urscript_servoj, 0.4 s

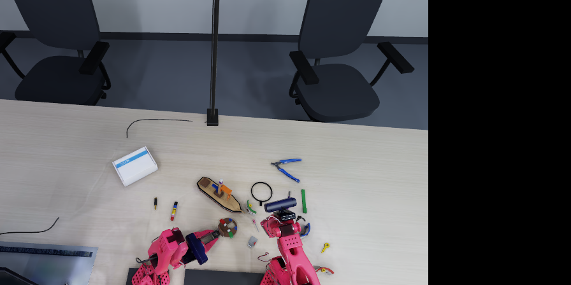R joints -17 -55 50 68 113, 150 -143 90, 43 11 -90, 56 -81 17, 11. L joints 58 25 80 -80 93, 121 14 18, 50 -75 -43, -83 -56 0, 19. Camera -105 24 878, 57 0 -82, 4 -100 3
servoj([-0.2883, -0.9558, 0.8788, 1.1874, 1.9689]) # right
rq_move(231) # right
servoj([1.0054, 0.4395, 1.4017, -1.4037, 1.6163]) # left
rq_move(212) # left

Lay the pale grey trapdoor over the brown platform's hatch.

servoj([-0.4258, -1.0202, 0.8851, 1.2968, 1.3283]) # right
rq_move(234) # right
servoj([1.0060, 0.3824, 1.4125, -1.3261, 1.6187]) # left
rq_move(255) # left
